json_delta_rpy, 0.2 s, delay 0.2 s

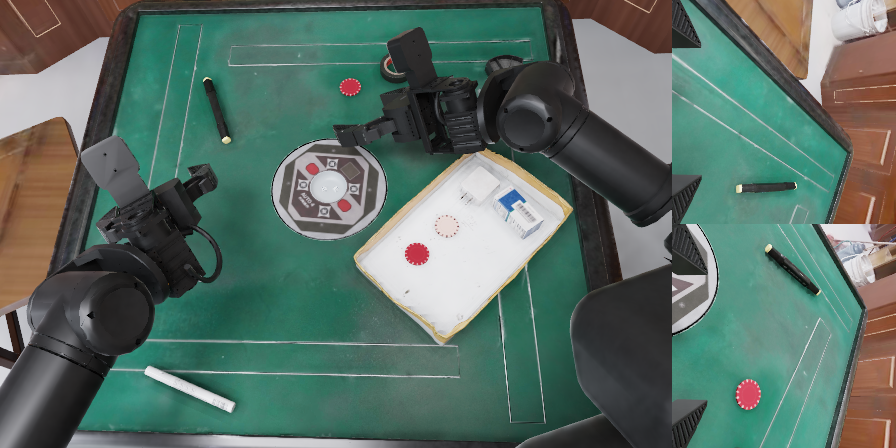R 630 29 54, 62 45 -64, 43 -88 -21, 108. L 544 359 140, 69 16 -71, 23 -97 1, 108. Camera 75 197 848, 43 -9 -90, -31 -95 -6

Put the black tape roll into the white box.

{"right": {"position": {"x": 31.0, "y": -33.6, "z": -2.1}, "rotation": {"roll": -3.0, "pitch": -0.8, "yaw": -4.1}}}
